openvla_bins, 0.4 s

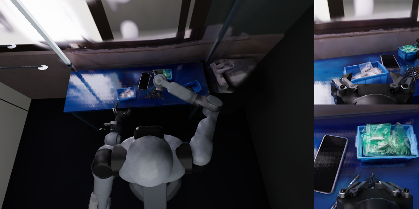R 15 -164 1320, -1 -5 100, 100 -2 1, 6. L -246 -8 1181, 12 -80 59, 99 13 -4, 90. Camera 1201, 0 -37 -93

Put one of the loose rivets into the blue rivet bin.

172 120 102 129 122 115 0 128 128 128 128 128 128 255
